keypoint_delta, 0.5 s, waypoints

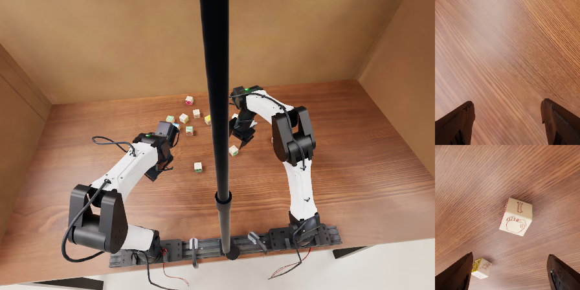R 45 822 555, -27 95 -14, 78 13 -61, 64. L -251 770 413, -34 91 25, 57 0 82, 59. Camera 901, -2 83 55, 100 3 0

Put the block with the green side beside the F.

R510565517497501490472477451 L500500500502500504497500496
